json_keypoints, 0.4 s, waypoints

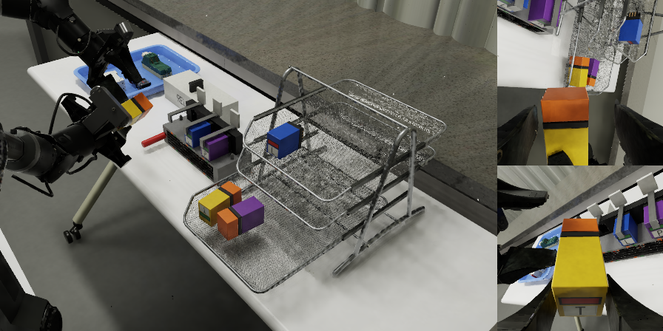R 297 -6 200, 80 53 -27, 28 -74 -62, 36. L 347 36 237, 31 -74 -60, 22 -56 80, 69. Camera 4 -789 704, 49 63 -61, 79 -61 1
{"right": {"points": [201.0, -69.9, 233.4, 289.1, 14.8, 217.6, 304.8, -26.4, 183.2]}, "left": {"points": [310.8, 124.6, 309.3, 357.2, 11.1, 272.3, 337.8, 61.5, 201.2]}}

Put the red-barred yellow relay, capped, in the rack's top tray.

{"right": {"points": [201.0, -69.9, 233.4, 291.4, 8.9, 212.7, 302.5, -20.5, 188.1]}, "left": {"points": [302.7, 146.4, 320.3, 349.7, 33.8, 281.1, 328.7, 85.4, 210.6]}}
